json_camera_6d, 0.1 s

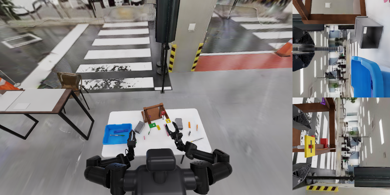R 239 267 1223, -29 -72 63, 96 -23 17, 67. L -145 366 1250, -3 -66 75, -100 4 0, 13. Camera 1376, -3 -65 -76
{"right": {"position": [0.239, 0.267, 1.223], "rotation": [-0.023, -0.655, -0.755, 0.957, -0.233, 0.173], "gripper": 0.067}, "left": {"position": [-0.145, 0.366, 1.250], "rotation": [0.029, 0.754, 0.656, -0.999, 0.039, -0.002], "gripper": 0.013}}

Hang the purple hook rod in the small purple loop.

{"right": {"position": [0.235, 0.256, 1.235], "rotation": [-0.028, -0.655, -0.755, 0.958, -0.234, 0.167], "gripper": 0.069}, "left": {"position": [-0.145, 0.366, 1.250], "rotation": [0.028, 0.754, 0.656, -0.999, 0.040, -0.002], "gripper": 0.000}}
